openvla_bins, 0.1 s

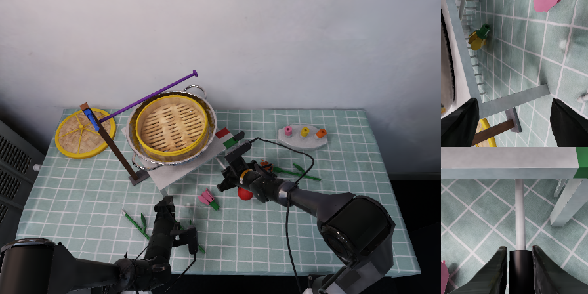R 24 79 857, -40 -7 92, 80 -52 30, 18. L -147 179 767, -1 -44 90, 3 90 44, 59. Camera 849, 0 -50 -87

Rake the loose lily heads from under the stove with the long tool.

126 127 131 127 128 128 0 128 128 128 128 128 128 152
